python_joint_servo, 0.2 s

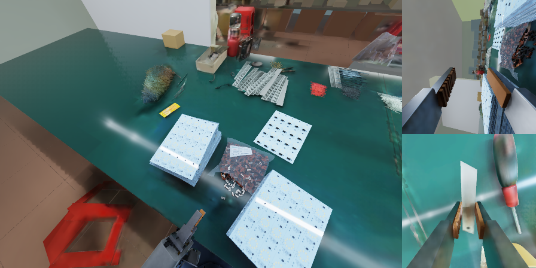R joints 31 22 -37 89 71 11, 551 -793 49, 21 -19 -96, -66 -75 0, 16. L joints 60 60 -108 113 60 -20, 314 43 149, 81 -56 16, 13 -9 -99, 40. Base. Head 8 56. Camera 302 5 520, 55 13 -82, 11 -99 -8
right.servo_j([0.538, 0.377, -0.649, 1.554, 1.234, 0.186])
right.gripper.move(0.016)
left.servo_j([1.048, 1.044, -1.886, 1.969, 1.047, -0.350])
left.gripper.move(0.040)
base.move(0.000, 0.000, 0.000)
head.move(0.139, 0.978)

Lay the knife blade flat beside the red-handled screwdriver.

right.servo_j([0.512, 0.372, -0.659, 1.565, 1.210, 0.190])
right.gripper.move(0.000)
